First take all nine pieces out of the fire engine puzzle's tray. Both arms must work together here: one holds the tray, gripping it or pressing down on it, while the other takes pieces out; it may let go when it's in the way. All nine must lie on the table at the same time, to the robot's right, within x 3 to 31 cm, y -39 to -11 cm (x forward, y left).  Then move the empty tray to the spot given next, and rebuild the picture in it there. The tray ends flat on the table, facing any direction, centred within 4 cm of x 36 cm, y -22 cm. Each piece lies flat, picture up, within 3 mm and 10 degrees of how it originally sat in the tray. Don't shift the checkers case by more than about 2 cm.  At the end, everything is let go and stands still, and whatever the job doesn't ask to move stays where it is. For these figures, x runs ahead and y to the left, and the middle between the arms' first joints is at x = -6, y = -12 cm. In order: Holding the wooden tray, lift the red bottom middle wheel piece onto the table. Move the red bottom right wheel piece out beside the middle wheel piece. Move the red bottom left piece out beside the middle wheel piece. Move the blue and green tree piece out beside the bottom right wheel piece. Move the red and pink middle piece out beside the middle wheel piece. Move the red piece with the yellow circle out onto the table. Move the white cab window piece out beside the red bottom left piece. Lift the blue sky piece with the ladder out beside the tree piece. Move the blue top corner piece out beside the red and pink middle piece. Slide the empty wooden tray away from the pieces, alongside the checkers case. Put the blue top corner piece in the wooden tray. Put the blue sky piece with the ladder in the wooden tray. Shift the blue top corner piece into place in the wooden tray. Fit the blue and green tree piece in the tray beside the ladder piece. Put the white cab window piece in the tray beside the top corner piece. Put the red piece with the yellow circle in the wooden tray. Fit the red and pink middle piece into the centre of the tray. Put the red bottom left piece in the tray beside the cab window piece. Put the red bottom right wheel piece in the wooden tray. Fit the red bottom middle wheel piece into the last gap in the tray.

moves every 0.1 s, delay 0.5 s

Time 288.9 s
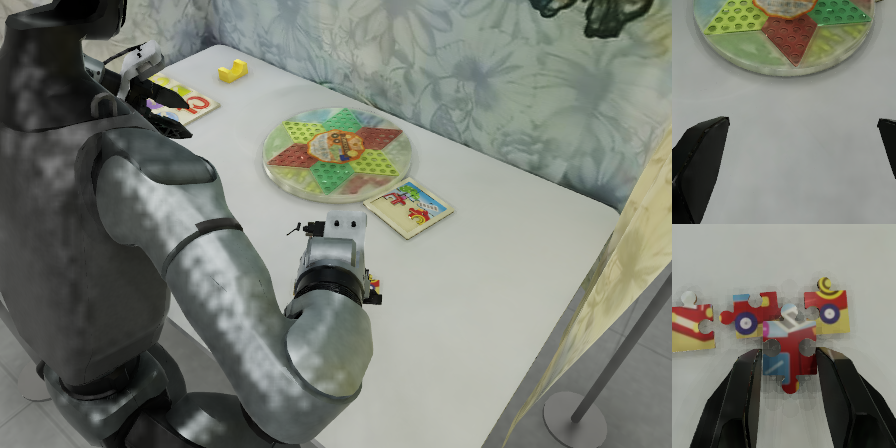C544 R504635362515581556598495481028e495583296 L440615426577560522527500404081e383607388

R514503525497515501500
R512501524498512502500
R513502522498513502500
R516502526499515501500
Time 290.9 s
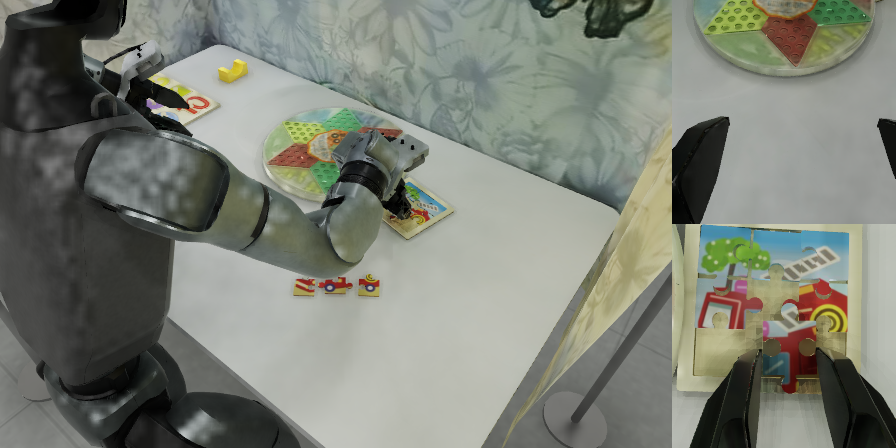C544 R524639402543585531562497422028e498598344 L440615426577560522527500404081e383607388

R503496509
R502496507
R500495505
R500495505
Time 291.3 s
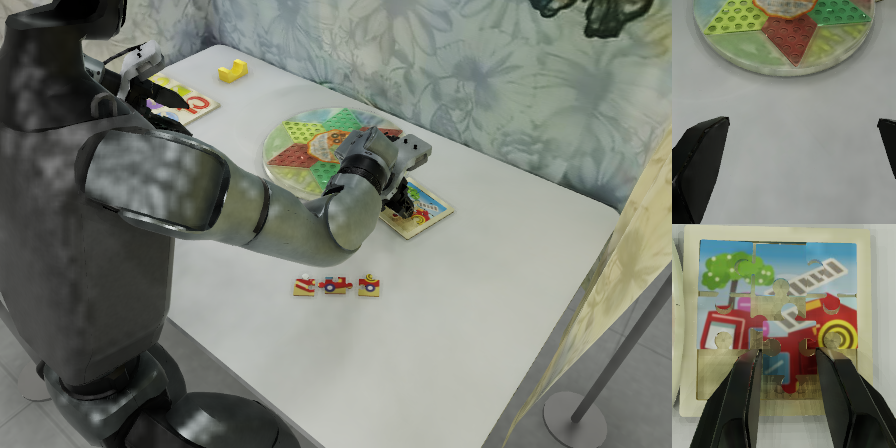C544 R525640404544585530560497420028e497597347 L440615426577560522527500404081e383607388

R499495505
R499495505
R499495505
R499495505
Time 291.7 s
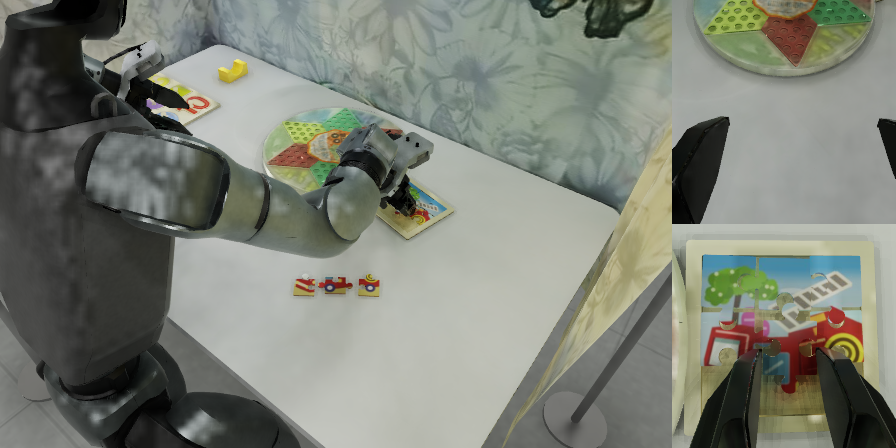C544 R526641406545585529559497420028e497596349 L440615426577560522527500404081e383607388

R499495505
R499495505
R499496505
R500496504
R501496503
R501496503
R501496503
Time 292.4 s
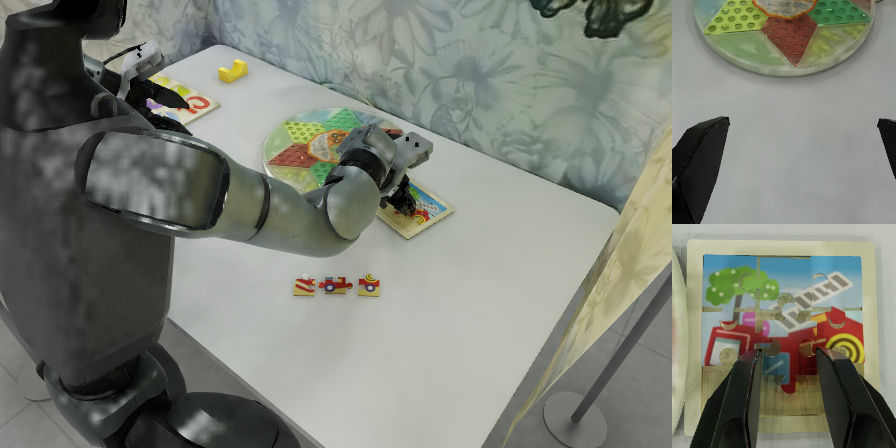C544 R526641406545585529560496420028e497596349 L440615426577560522527500404081e383607388

R502496503
R501496503
R501496503
R501497502
R501497502
R501496503
R501497502
R501497502
R501497502
R501497502
R502498503
R503499504
R503499503
R503498502
R502497502501501500514
R502497502501501500507
R502498502
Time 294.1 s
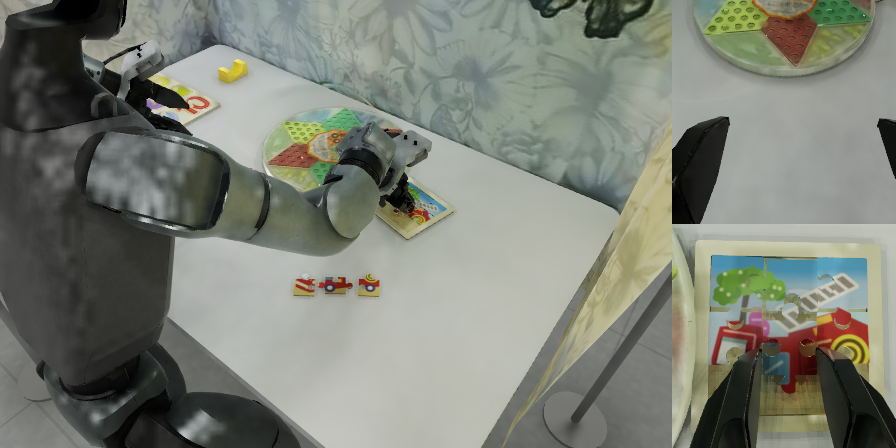C544 R526641406544585530561496421028e497595350 L440615426577560522527500404081e383607388

R501498502
R501498502
R501497502
R501497501
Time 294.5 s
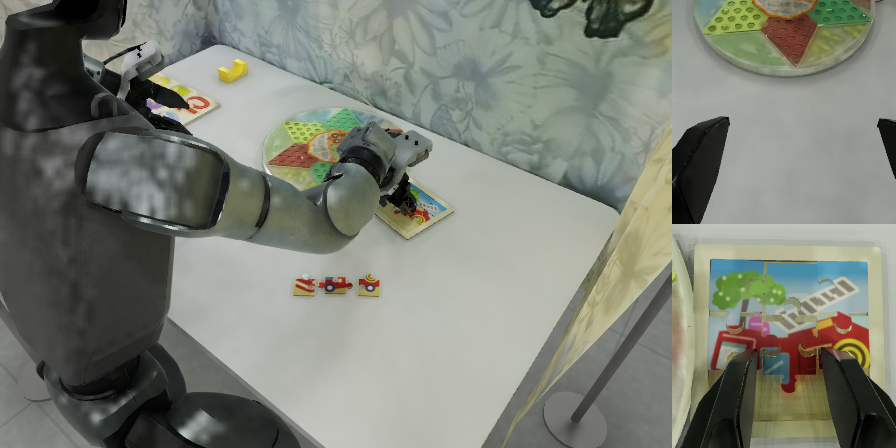C544 R526641407545584530560496420037e497595350 L440615426577560522527500404081e383607388

R501497502
R501497502
R500494501
R500491501
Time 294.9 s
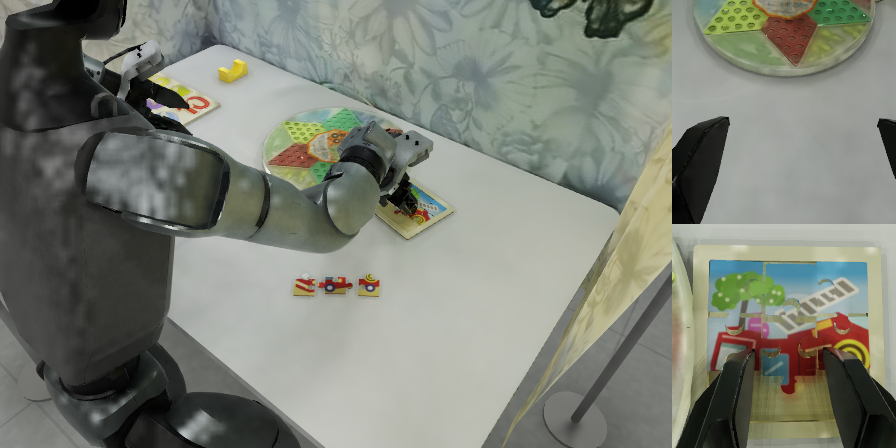C544 R526641407544584530560497420035e497595350 L440615426577560522527500404081e383607388

R497493498501500500477
R494497495501501500477
R494498494501501500489
R495497497
R495499498
R496501497
R496501498
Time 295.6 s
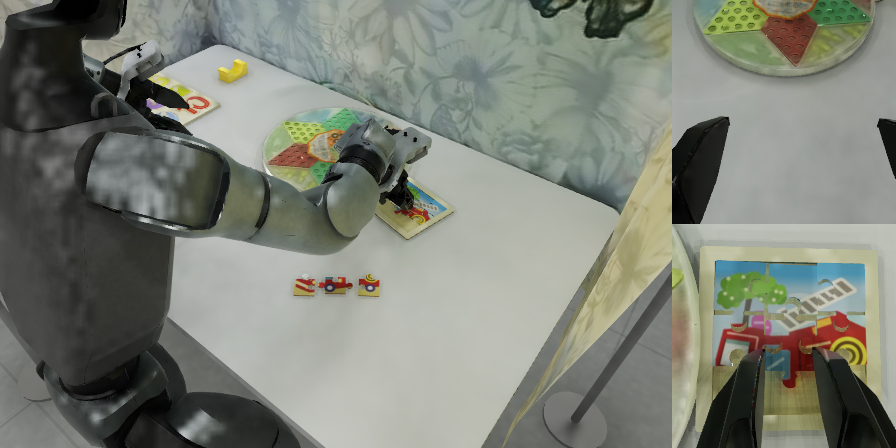C544 R525640406545584529560495420014e497596349 L440615426577560522527500404081e383607388

R498501500
R499503501
R500502501
R500502500
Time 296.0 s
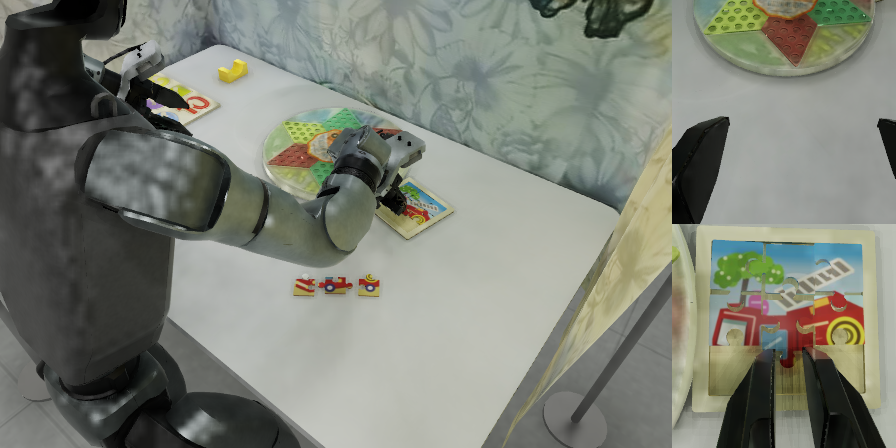C544 R523640404546584529560495420013e496598347 L440615426577560522527500404081e383607388

hold
hold
hold
R502501501
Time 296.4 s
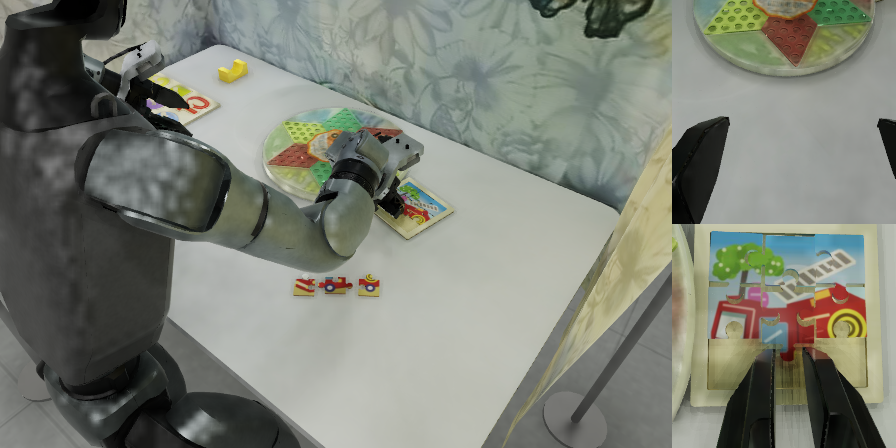C544 R523641404545584530560496420013e496599346 L440615426577560522527500404081e383607388

R503502502
R505501503
R505500504
R505500504
R505500504
R504500502
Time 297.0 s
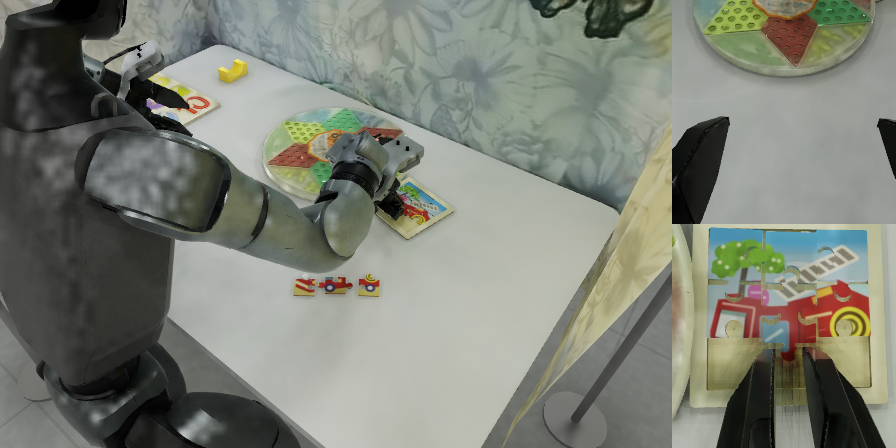C544 R523641404545584530560497420013e496598346 L440615426577560522527500404081e383607388

R502500501
R498500498
R496500496
R494499496
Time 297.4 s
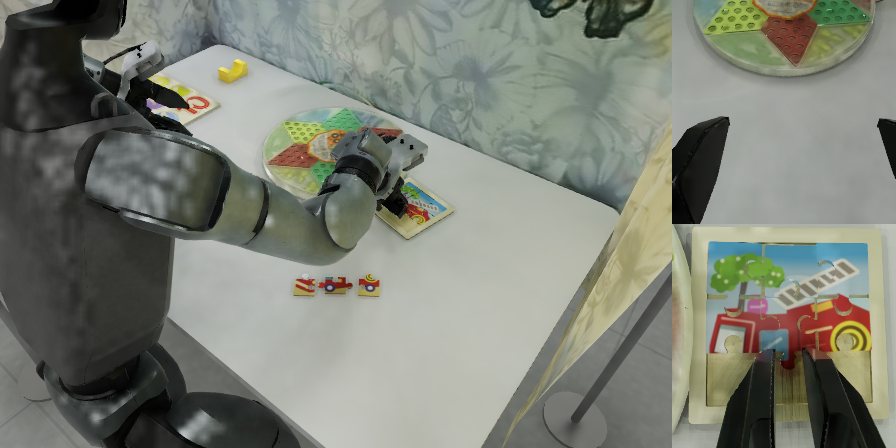C544 R525641405545584530560497420013e496597348 L440615426577560522527500404081e383607388

R496499497500500501540
R497500499500500501540
R498500500501500502531
R498500500501500501512
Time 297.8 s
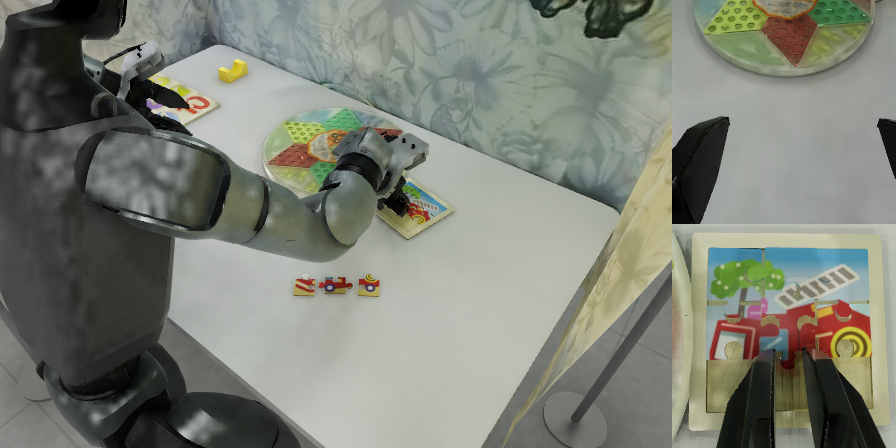C544 R525641405546584530560496420013e496597348 L440615426577560522527500404081e383607388

hold
hold
hold
hold
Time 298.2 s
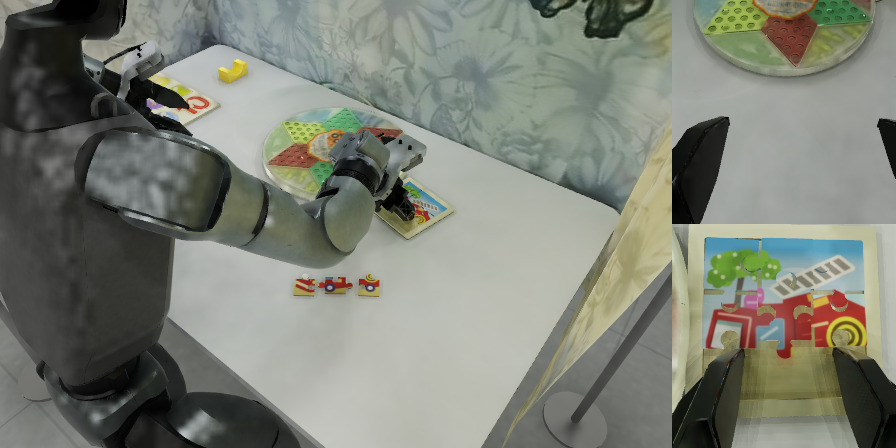C544 R524641404546584529559495420055e496598347 L440615426577560522527500404081e383607388

R500500501
R502501502
R505501503
R506500504
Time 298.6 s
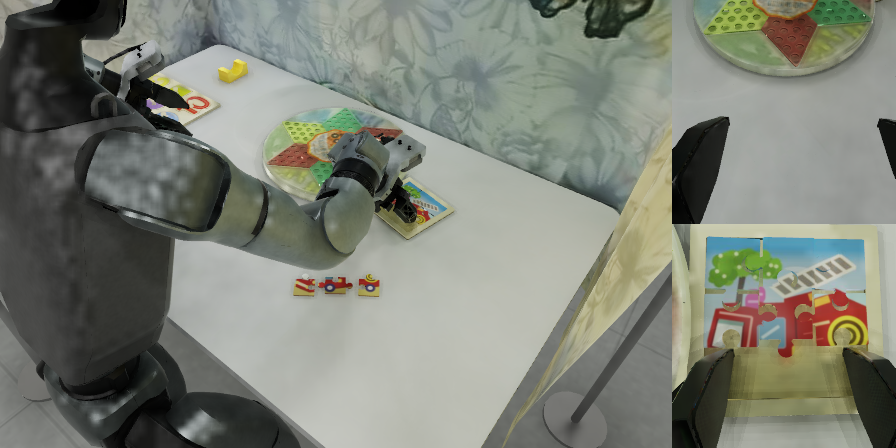C544 R524641404546583530560496420058e496598347 L440615426577560522527500404081e383607388

R505500502
R503501500
R502501500
R502500500
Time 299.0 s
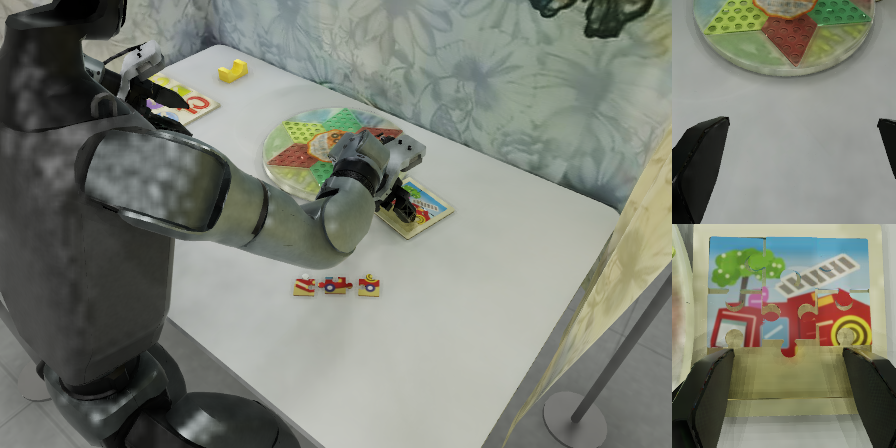C544 R524641405545584531560498420058e496598347 L440615426577560522527500404081e383607388

hold
hold
R502500500499498499500
R503500500499497499500
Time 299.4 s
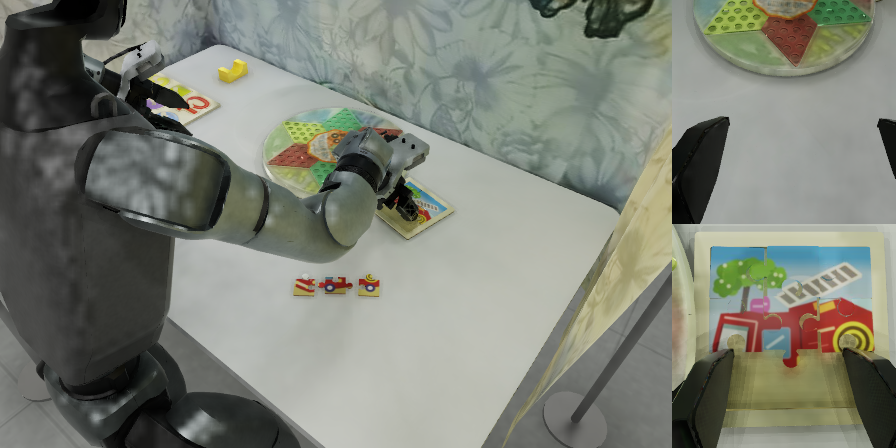C544 R525641406544584531559498420058e496597348 L440615426577560522527500404081e383607388

R502500499
R502500499
R500499498
R499497496
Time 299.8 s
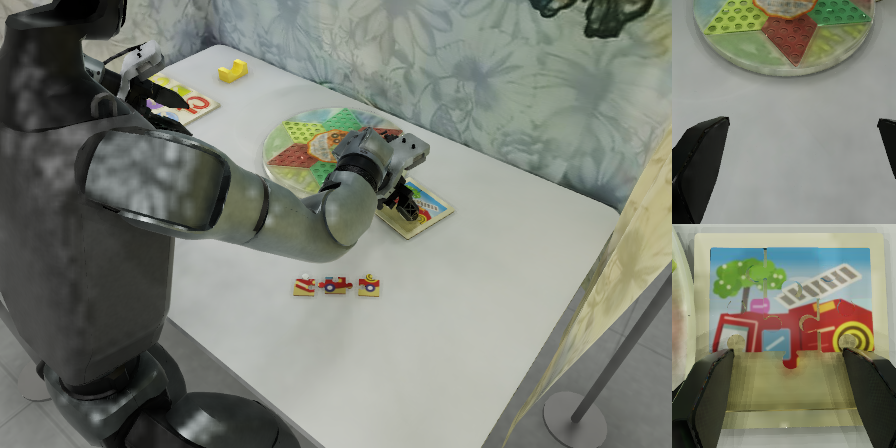C544 R525641406545584531560498420058e496597348 L440615426577560522527500404081e383607388

R499494497
R500490499
R499487499
R498484497
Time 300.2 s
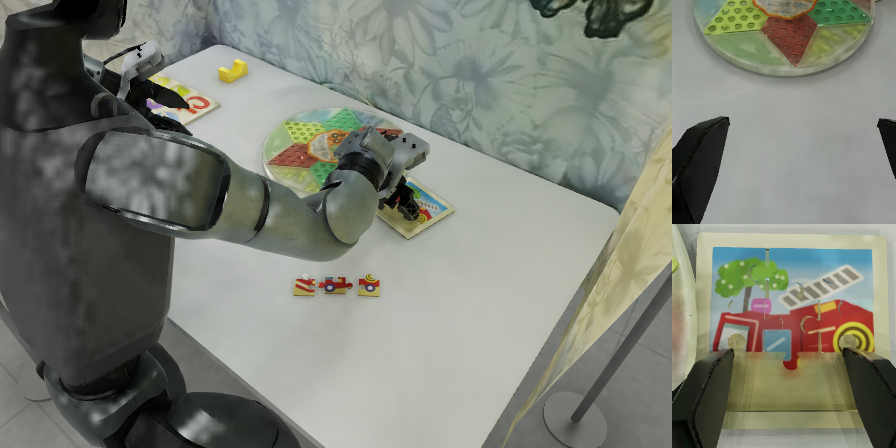C544 R525641406544584532561498421058e497597348 L440615426577560522527500404081e383607388

R494483493501501500485
R490483488501501500485
R483489482501493500492
R478493478502485500500
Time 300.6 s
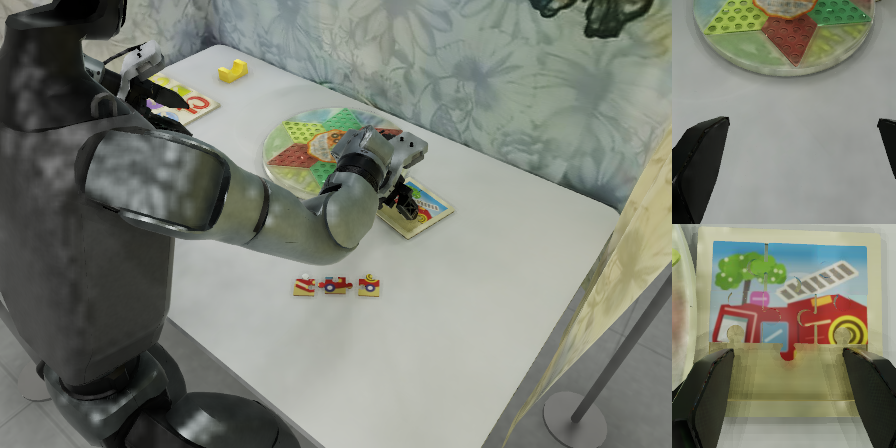C544 R524639405544584531562496421058e497597347 L440615426577560522527500404081e383607388

R475496476502481500500
R472496477502479500500
R472497477502479500500
R472498476502479501500
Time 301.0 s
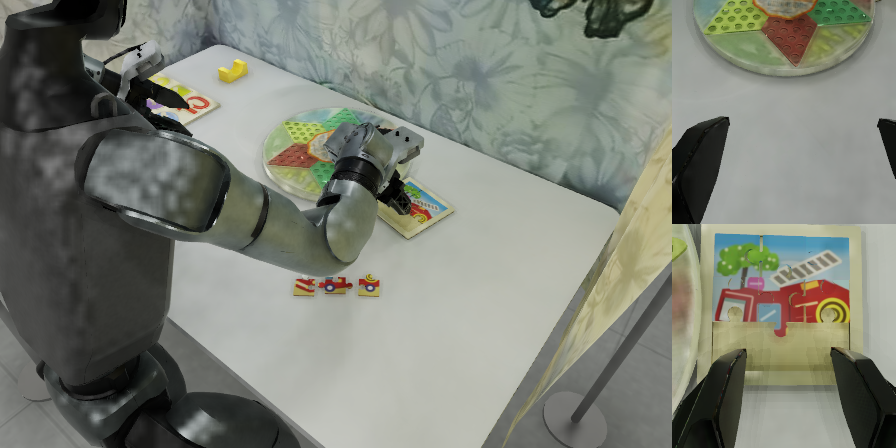C544 R521636400544584531563496422044e497600342 L440615426577560522527500404081e383607388

R471499476502479501500
R471499476502480501500
R473499476502480499500
R476499475502480499500
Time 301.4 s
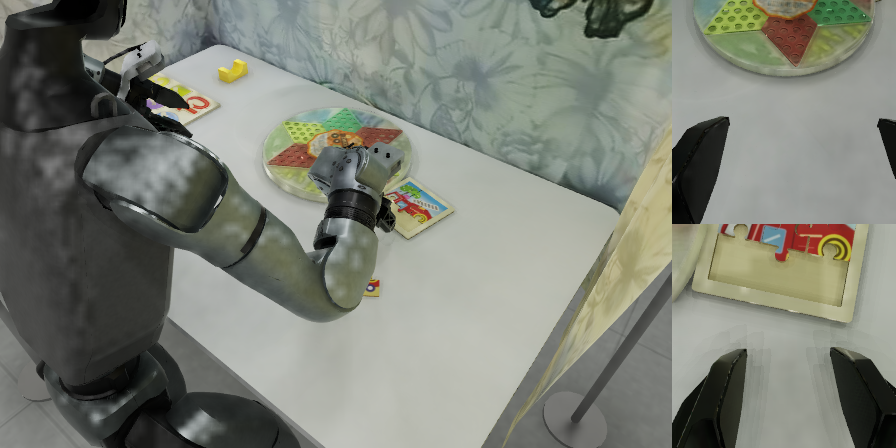C544 R512636389536584540579495439044e497602329 L440615426577560522527500404081e383607388

R476500474502480499500
R477500476502482499500
R485498486502488498500
R487499488501489498500
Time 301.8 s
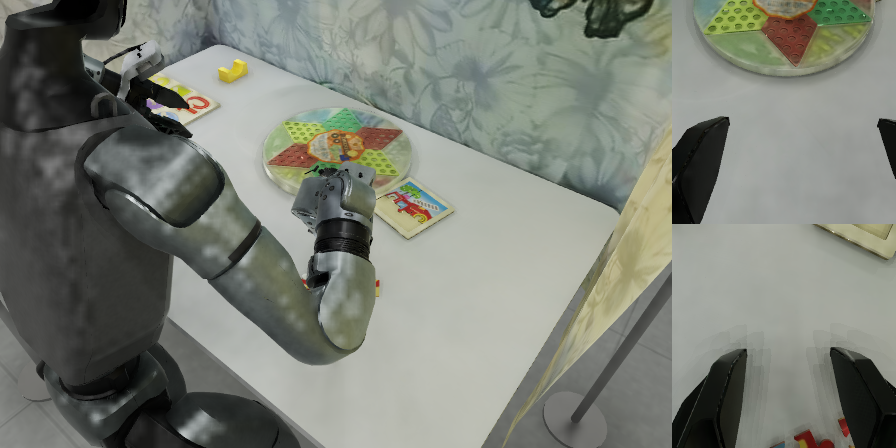C544 R500637378520585549593498464044e497600315 L440615426577560522527500404081e383607388

R488501487501490499500
R488502484500491499500
R490500489501492499500
R494500493501495500500
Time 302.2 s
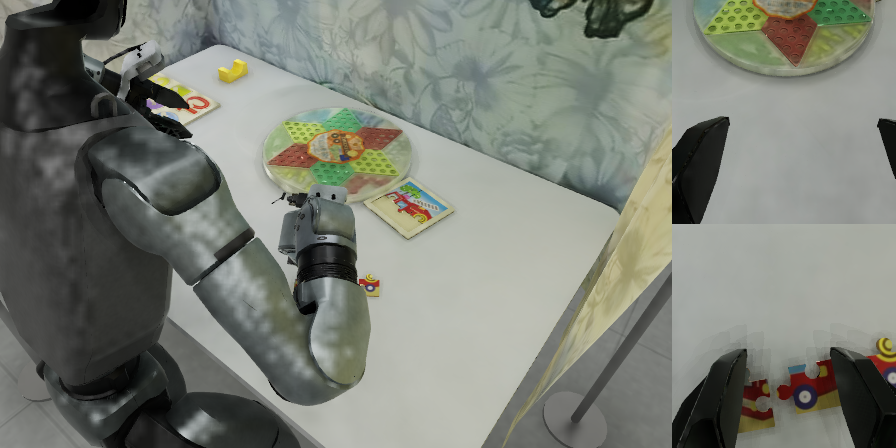C544 R493637370511584553598498482044e496595306 L440615426577560522527500404081e383607388

R496503494
R497506494
R497507493
R497507494
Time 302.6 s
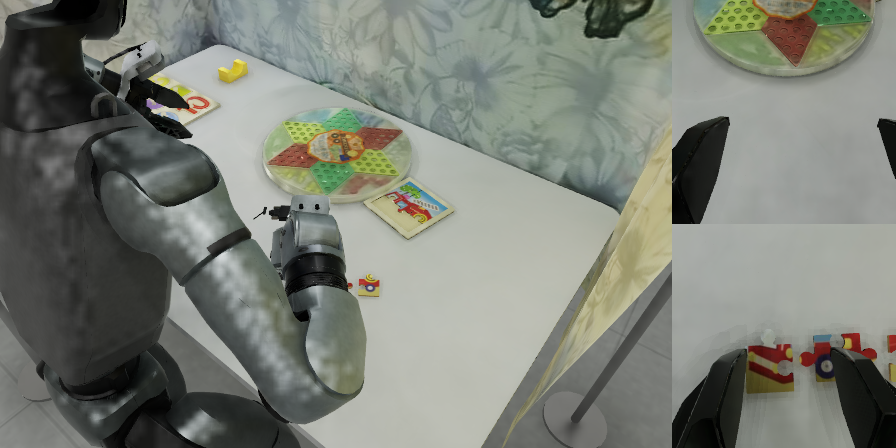C544 R489638366505584554600498494044e495592301 L440615426577560522527500404081e383607388

R497508494
R497507494e500496497
R498506495e501495498
R499504495
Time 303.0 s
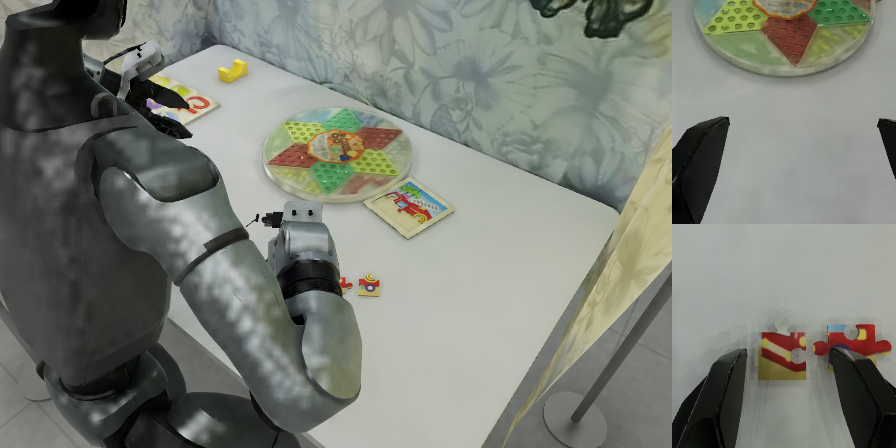C544 R488639364504583555600498495044e494591299 L440615426577560522527500404081e383607388

R500502497
R501502497
R501502496
R501502496
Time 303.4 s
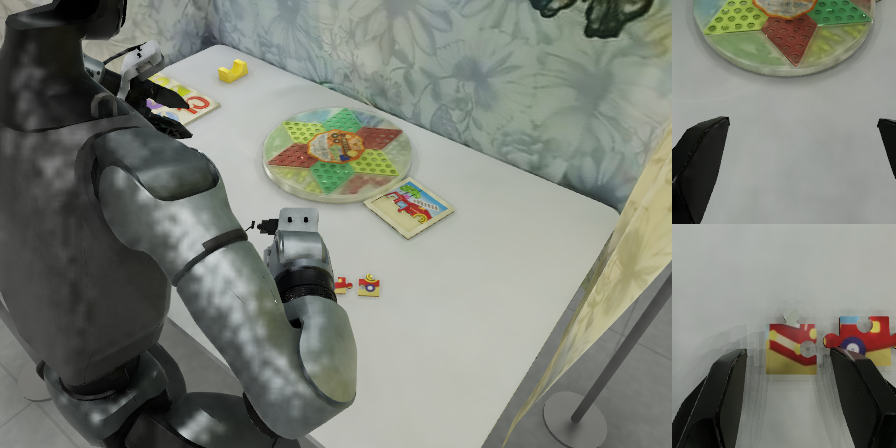C544 R486640363504583555600498496044e494590298 L440615426577560522527500404081e383607388

R501502497
R501502496
R501502497
R501502497
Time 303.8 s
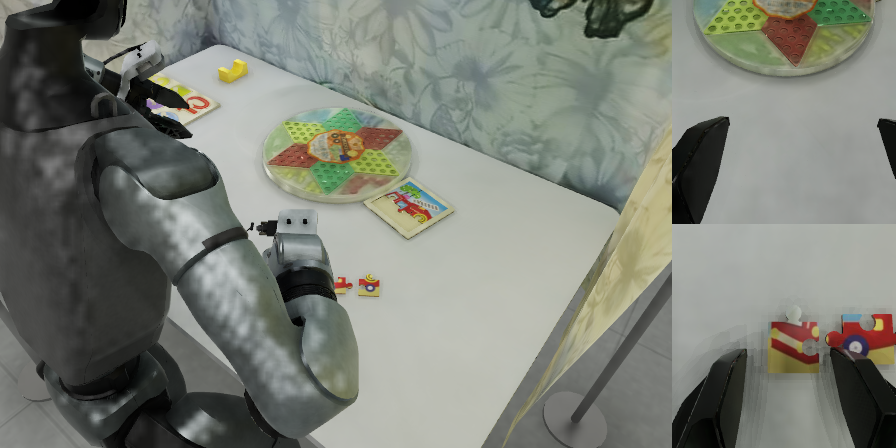C544 R486640363504583555600498496044e494590298 L440615426577560522527500404081e383607388

R500502496
R500502496
R500502496
R500502496
R500502496
R500502496
R500501498
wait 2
R501503499
R502506500
R502507499
R500506498
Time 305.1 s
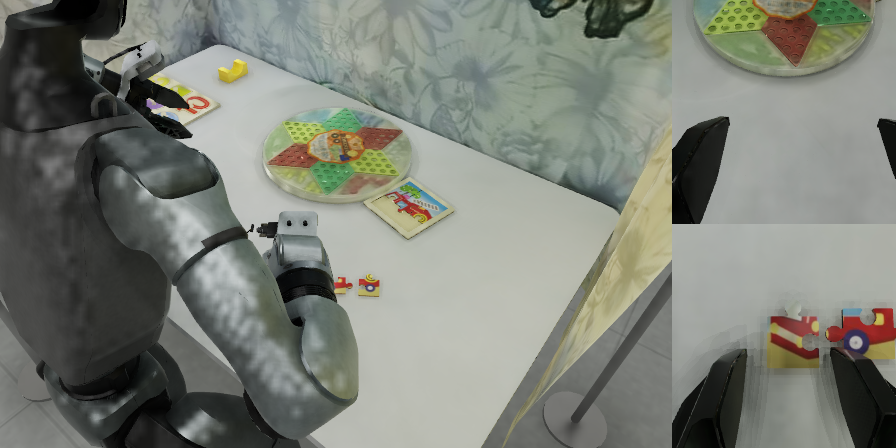C544 R486641363504584555600498495044e494589298 L440615426577560522527500404081e383607388

R500504498
R499504497
R499504496498500500479
R499504496498500500480
R498504496498500501490
R498504496
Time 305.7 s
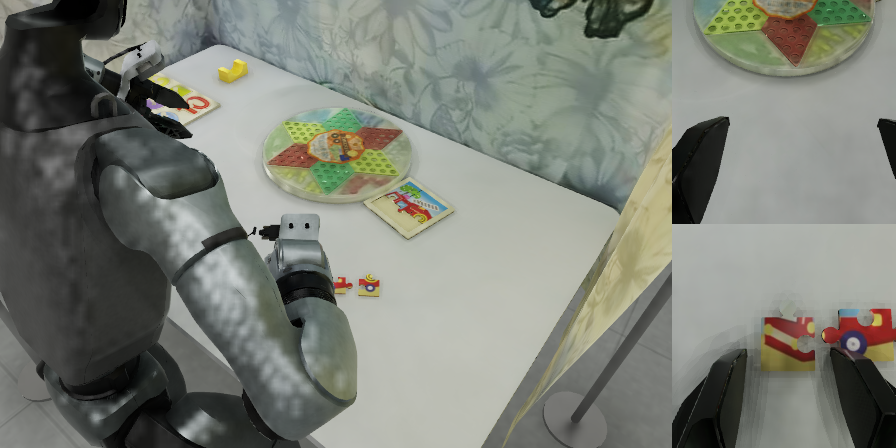C544 R487642363505583556600498495044e494590297 L440615426577560522527500404081e383607388

R498504496
R498504496
R498504496498500501506
R498504497
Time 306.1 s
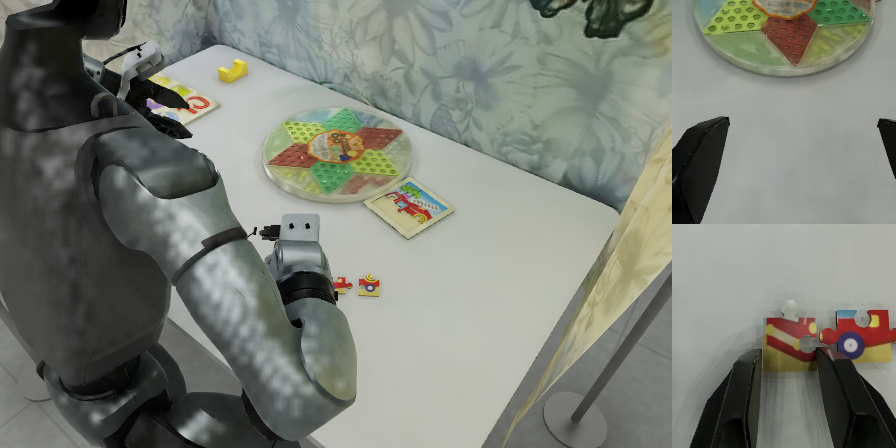C544 R487642363505583556600497495028e494590297 L440615426577560522527500404081e383607388

R498501498
R498498498
R499493498
R498489499
R504485508500505500500
R509484515501509500500
R515489524501514501500e509514523
R520495528500518501500e509518530
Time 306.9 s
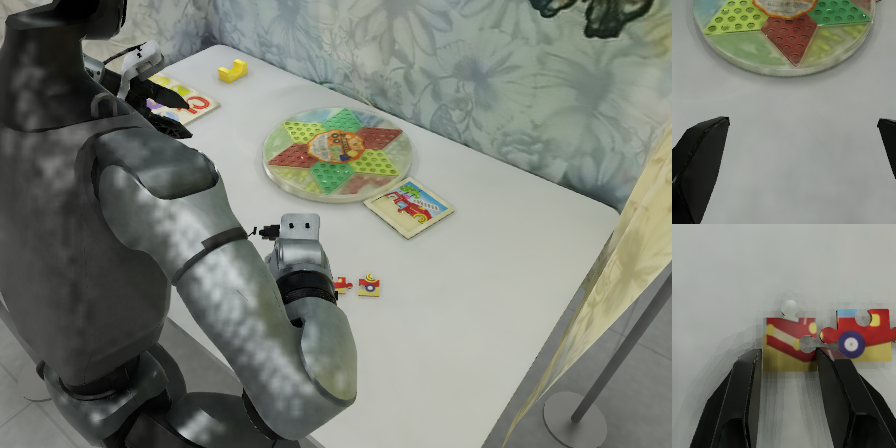C544 R487641362505584554600498495028e494590298 L440615426577560522527500404081e383607388

R522500530499520502500
R521503528498520503500
R523502528498520502500
R524501530498520501500
